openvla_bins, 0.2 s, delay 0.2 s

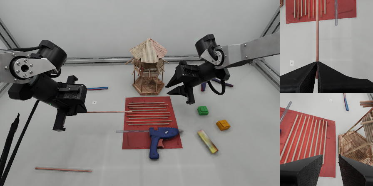R 116 -13 537, -61 35 71, -3 -91 42, 29. L -187 61 455, 27 46 85, 1 88 -48, 3. Camera 475, -1 -69 -72

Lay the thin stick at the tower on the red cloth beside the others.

133 121 121 149 126 128 86 160 105 145 158 127 127 0
